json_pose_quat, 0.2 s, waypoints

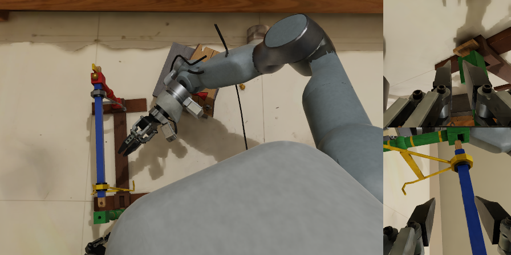R 293 130 276, -40 91 -4, 8 8 99, 47. L 101 274 68, 37 -52 -77, 86 50 8, 14. Camera 93 13 1203, 20 -9 -98, -41 -91 0
{"right": {"position": [0.293, 0.130, 0.276], "rotation": [0.179, 0.110, -0.712, -0.670], "gripper": 0.047}, "left": {"position": [0.101, 0.274, 0.068], "rotation": [0.307, 0.481, 0.810, -0.136], "gripper": 0.014}}

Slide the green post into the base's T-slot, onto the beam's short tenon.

{"right": {"position": [0.289, 0.159, 0.295], "rotation": [0.155, 0.167, -0.690, -0.687], "gripper": 0.045}, "left": {"position": [0.104, 0.269, 0.063], "rotation": [0.328, 0.415, 0.841, -0.114], "gripper": 0.002}}
